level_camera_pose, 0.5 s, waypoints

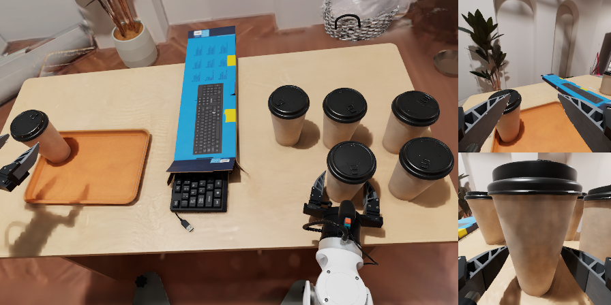R 167 655 317, 24 14 96, 97 0 -25, 82. L -512 512 375, 37 14 92, 93 0 -37, 82. Camera 703, -11 84 52, 99 13 0
R542664329524514596597500475082 L372628344537514592593500463082

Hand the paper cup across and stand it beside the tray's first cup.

R542664330524514596597500475062 L382618341552514584585500447083
